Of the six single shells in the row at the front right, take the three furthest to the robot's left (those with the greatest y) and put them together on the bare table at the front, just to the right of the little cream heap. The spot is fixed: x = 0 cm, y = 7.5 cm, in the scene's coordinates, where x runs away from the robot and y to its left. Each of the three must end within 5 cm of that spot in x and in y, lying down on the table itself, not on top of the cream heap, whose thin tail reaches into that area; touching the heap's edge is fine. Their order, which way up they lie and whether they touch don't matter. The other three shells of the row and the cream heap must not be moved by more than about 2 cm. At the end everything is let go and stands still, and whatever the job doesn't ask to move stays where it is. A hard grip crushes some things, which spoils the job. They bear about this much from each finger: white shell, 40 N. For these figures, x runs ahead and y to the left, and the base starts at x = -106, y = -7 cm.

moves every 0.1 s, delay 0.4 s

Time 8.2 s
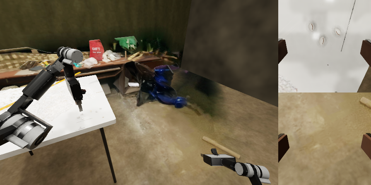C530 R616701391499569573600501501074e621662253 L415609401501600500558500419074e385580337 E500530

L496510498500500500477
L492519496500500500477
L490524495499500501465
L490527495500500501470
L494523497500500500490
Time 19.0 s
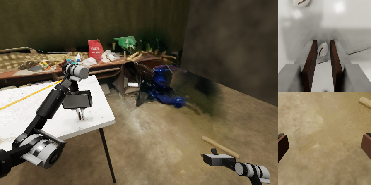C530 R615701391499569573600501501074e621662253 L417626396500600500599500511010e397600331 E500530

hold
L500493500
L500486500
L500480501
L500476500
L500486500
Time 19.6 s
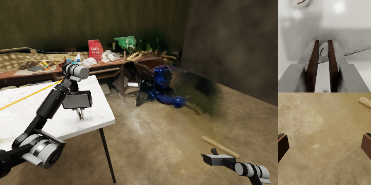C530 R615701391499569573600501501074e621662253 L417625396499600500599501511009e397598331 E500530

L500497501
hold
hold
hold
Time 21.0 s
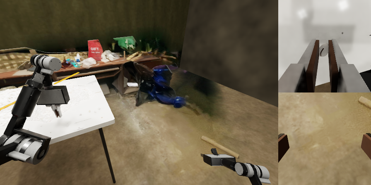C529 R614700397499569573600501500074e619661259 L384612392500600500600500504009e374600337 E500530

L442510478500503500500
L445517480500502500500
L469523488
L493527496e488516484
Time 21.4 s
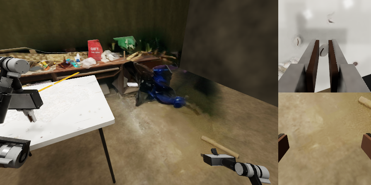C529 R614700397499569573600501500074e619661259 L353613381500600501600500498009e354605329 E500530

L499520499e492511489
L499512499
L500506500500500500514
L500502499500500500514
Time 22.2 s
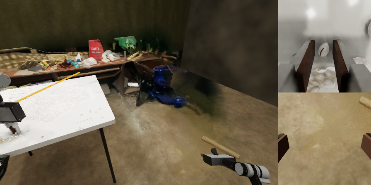C530 R615701391499569573600501501074e621662253 L343626369500600501600500498022e344612313 E500530

L500487501
L500473501
L521472513500508500500
L543476524500516500500
L553485529500520500500
L557493532500521500500
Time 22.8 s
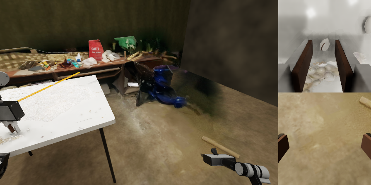C530 R615701391499569573600501501074e621662253 L345619370500600500600500495022e347608317 E500530

L558497532500521500500
L558498531500521500500
L557501531500521500500
L557504531500521500500
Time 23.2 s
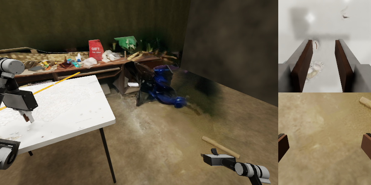C530 R615701391499569573600501501074e621662253 L366614381500600500595500469022e356600325 E500530

L556505530500520500500
L555505529500520500500
L542504522500515501500
L529502515500511501500
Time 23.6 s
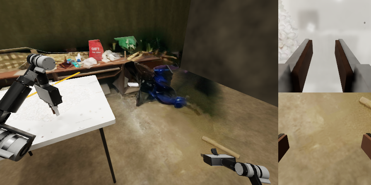C530 R615701391499569573600501501074e621662253 L392615395500600500580500440022e370591332 E500530

L515501508500506500500
L503500501
hold
hold
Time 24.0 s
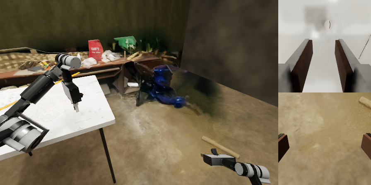C530 R615701391499569573600501501074e621662253 L411617405500600500563500422022e381582336 E500530

hold
L500509499
L499518497
L499519497
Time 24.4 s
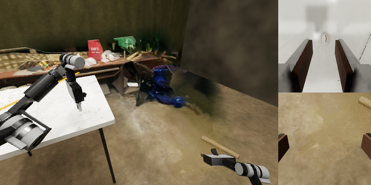C529 R614700397499569573600501500074e619661259 L410616413500600500562500421022e381581344 E500530

L500516499
L500512500
L499509500
L499504500500500500495e505506499
L500501500500500500495e505504499
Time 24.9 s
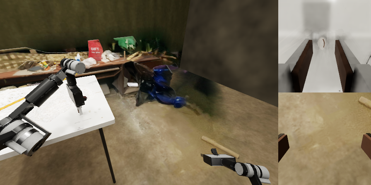C529 R614700397499569573600501500074e619661259 L410623412500600500562500421022e381585343 E500530

L502501499500500500490
L500500499500500500490
L500500500500500500495
hold
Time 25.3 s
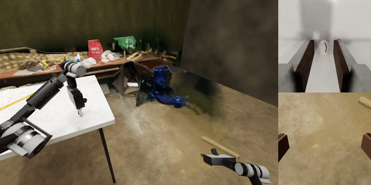C529 R614700397499569573600501500074e619661259 L410625412500600501562500421018e381587343 E500530

hold
hold
L500493500
L500486500
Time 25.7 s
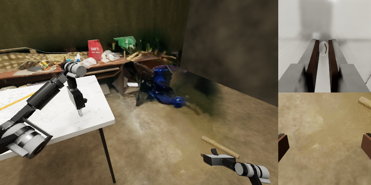C529 R614700397499569573600501500074e619661259 L410625412500600500562500421009e381586343 E500530

L500480501
L500476501
L500486500
L500497500
hold
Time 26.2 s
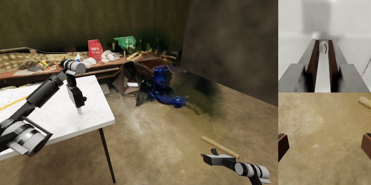C529 R614700397499569573600501500074e619661259 L410620412500600500562500421009e382584343 E500530

hold
L490498494
L479497488500502500500
L464496481500503500500
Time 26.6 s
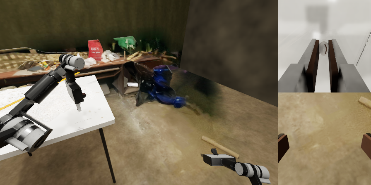C529 R614700397499569573600501500074e619661258 L410616412500600501562501421009e380582344 E500530

L452493475500504500500
L447494473500504500500
L445495472500504500500
L445497472500504500500e465518484
L445500471500504500500e466518482
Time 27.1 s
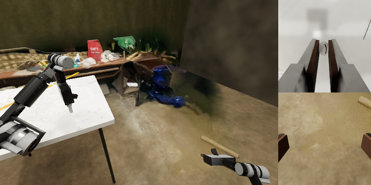C529 R614700397499569573600501500074e619661259 L392613403500600500557500418009e368588340 E500530

L445503471500504500500
L444505471500504500500
L451513474500503500500
L458521478500503500500
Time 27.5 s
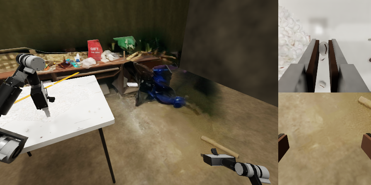C529 R614700397499569573600501500074e619661259 L370611392500600500552500415009e353594334 E500530

L477524488
L495524497
L500517499
L500511499
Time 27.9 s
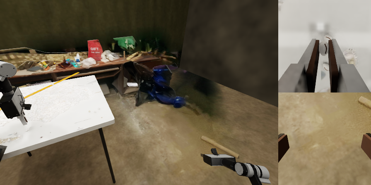C529 R614700397499569573600501500074e618661259 L348617381500600501547500412009e339601325 E500530

L500505500500500500514
L499502500500500500514
L499501500500500500505
hold
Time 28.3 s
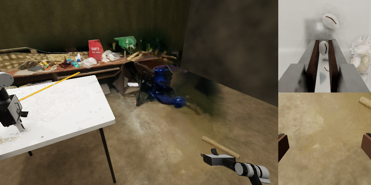C530 R615701391499569573600501501074e621662253 L348626373500600500548500412009e337607312 E500530

hold
hold
L500487500
L500475500
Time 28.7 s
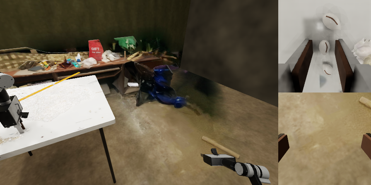C530 R615701391499569573600501501074e621662253 L348626373500600500548500412022e337606313 E500530

L501460501501499500534
L501447501500499500534
L500456501500500500528
L500468501501500500517
L500484501
L501496501
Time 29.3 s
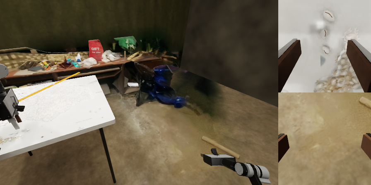C530 R615701391499569573600501501074e621662253 L348607372500600500548500412063e338597318 E500530

hold
hold
hold
hold
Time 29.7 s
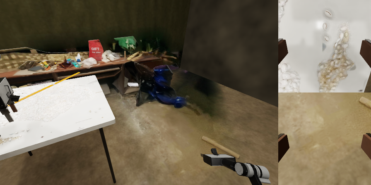C530 R615701391499569573600501501074e621662253 L348601372500600500548500412073e339591321 E500530

hold
hold
hold
hold
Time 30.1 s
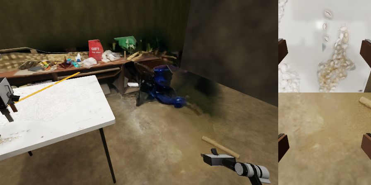C530 R615701391499569573600501501074e621662253 L348601372500600500548500412073e339591321 E500530

hold
hold
hold
hold
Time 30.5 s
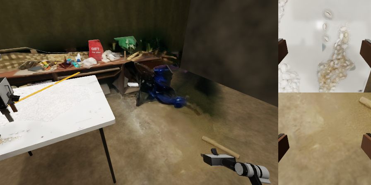C530 R615701391499569573600501501074e621662253 L348601372500600500548500412073e339591321 E500530

hold
hold
hold
hold
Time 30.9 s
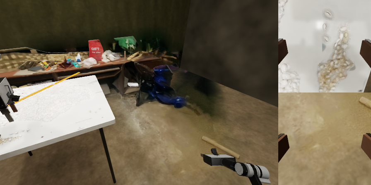C530 R615701391499569573600501501074e621662253 L348601372500600500548500412073e339591321 E500530

done
